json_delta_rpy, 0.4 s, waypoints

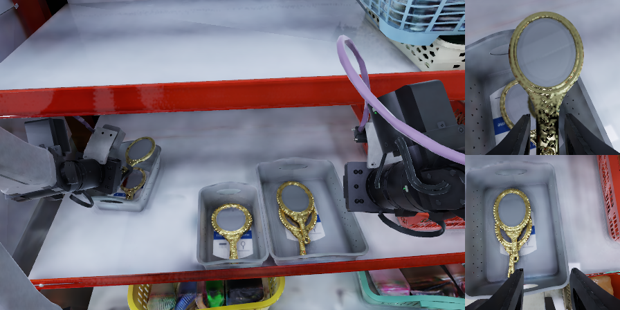R 251 -178 201, 65 1 -76, 1 -100 0, 34. L 396 284 92, 76 -27 -59, -33 -94 1, 25. Camera -85 3 567, 75 5 -66, 5 -100 -2

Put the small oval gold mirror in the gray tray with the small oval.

{"right": {"rotation": {"roll": 0.0, "pitch": 0.1, "yaw": 0.1}}, "left": {"position": {"x": -7.3, "y": 10.0, "z": -24.8}, "rotation": {"roll": 6.0, "pitch": 17.1, "yaw": 16.0}, "grip": 0.00}}
